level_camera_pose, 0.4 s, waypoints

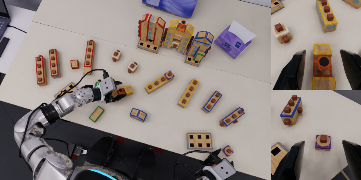R 329 801 -16, 72 39 58, 63 -2 -77, 54. L -54 789 240, 81 50 31, 36 0 -93, 48. Camera 857, 0 96 29, 100 0 0
R582700246572539558563498423054 L487697310581550531536500407048

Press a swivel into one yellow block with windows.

R584703246576539553558499418055 L487697310581550531536500407049
